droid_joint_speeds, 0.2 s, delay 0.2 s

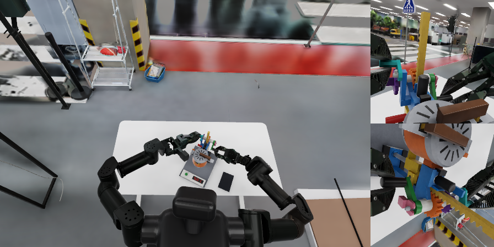R joints -19 -63 31 -117 -21 24 26, 513 -177 172, 57 59 -58, 82 -40 41, 18. L joints -66 42 -81 -97 -13 -1 -7, 576 -59 259, 52 -81 -27, -29 13 -95, 12. Camera -109 45 1399, 56 -1 -83, 2 -100 2

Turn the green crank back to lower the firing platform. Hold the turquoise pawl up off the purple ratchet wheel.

[-0.08, 0.07, 0.03, 0.18, 0.06, -0.08, 0.09, 1.00, 0.00, 0.00, 0.00, 0.00, 0.00, 0.00, 0.00, 1.00]
